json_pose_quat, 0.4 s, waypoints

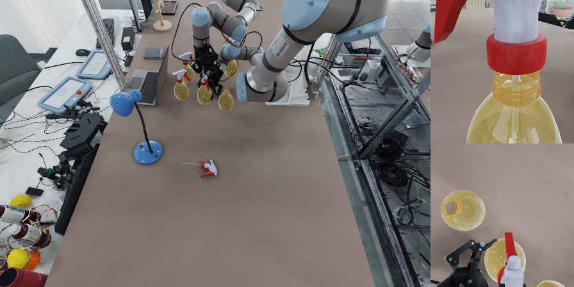R 475 104 192, 1 3 -100, 88 48 2, 17. L 476 98 29, 43 73 -53, 86 -51 0, 83. Camera 368 1117 1009, 3 -58 -82, -100 -3 -1
{"right": {"position": [0.475, 0.104, 0.192], "rotation": [0.003, -0.509, -0.861, -0.014], "gripper": 0.017}, "left": {"position": [0.476, 0.098, 0.029], "rotation": [0.240, -0.762, -0.430, -0.420], "gripper": 0.083}}

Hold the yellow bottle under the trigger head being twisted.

{"right": {"position": [0.474, 0.101, 0.187], "rotation": [0.003, -0.509, -0.860, -0.013], "gripper": 0.000}, "left": {"gripper": 0.060}}
